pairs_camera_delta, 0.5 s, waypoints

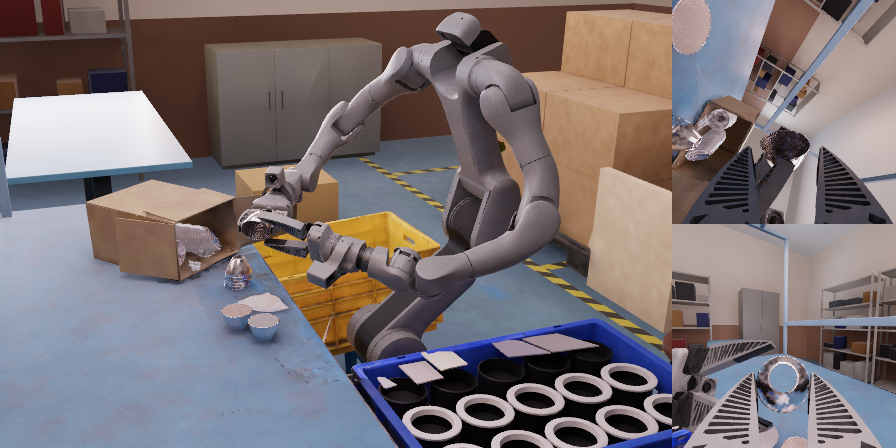R -185 9 1823, -18 34 -92, -98 -6 17, 70. L -161 13 1811, -91 -27 32, -8 -64 -77, 87. Camera 857, 0 -94 -34

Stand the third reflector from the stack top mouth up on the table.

R: position x=-1 y=-1 z=+0 rotation rx=-0.2 ry=+0.1 rz=-0.1 grip=-5 | L: position x=-15 y=-1 z=+4 rotation rx=-0.5 ry=-0.1 rz=-0.3 grip=+1
